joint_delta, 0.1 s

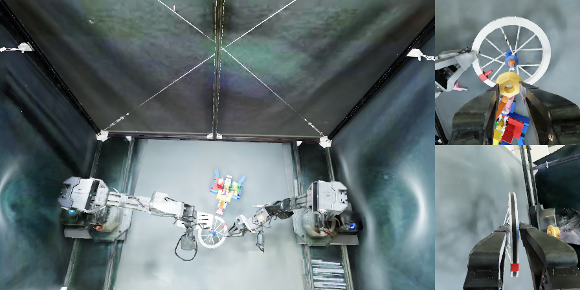R joints -8 12 57 -43 -57 -57, -71 -61 98, -47 83 -30, 14 41 90, 9. L joints -3 3 19 -8 42 95, -41 23 146, -13 -41 -90, 5 91 -42, 23. Camera -202 5 1269, 43 -2 -90, 2 -100 3

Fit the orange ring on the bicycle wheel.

R500500500500500500491 L492518506499485494477
